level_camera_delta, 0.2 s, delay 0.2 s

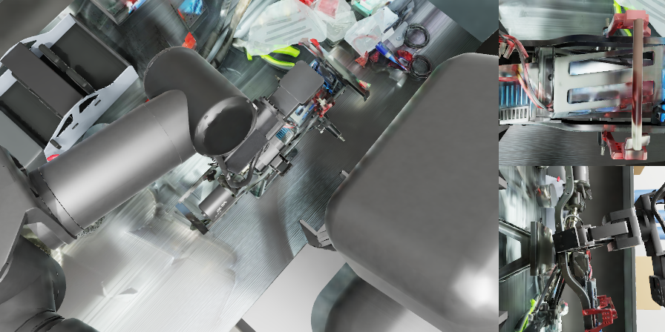R 113 797 112, -75 0 66, 66 0 75, 106. L 23 763 181, 14 98 14, 72 0 -69, 76. Camera 898, 0 98 19, 100 0 0

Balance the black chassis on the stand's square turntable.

R500500500500500500499 L505504505500500500459
